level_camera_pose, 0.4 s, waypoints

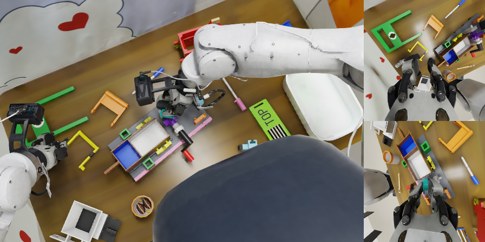R -45 883 220, -47 82 -34, -17 29 94, 12. L -299 829 127, 12 88 47, 99 -14 0, 19. Camera 1030, 0 98 21, 100 0 0
R489721305453582466483529594012 L425707282512588547599486500019

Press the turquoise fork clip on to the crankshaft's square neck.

R483721305451579463457515589000 L425707282512588547599486500018
